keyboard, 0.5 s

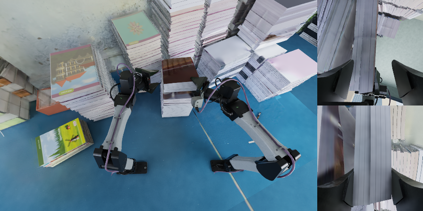R 167 550 409, -83 20 51, -7 -96 27, 58. L -25 547 453, 57 26 78, 0 -95 31, 78. Camera 921, -2 89 45, 100 2 0

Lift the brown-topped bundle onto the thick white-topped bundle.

R> f13 s5 i3 j1 x39 L> a1 q1
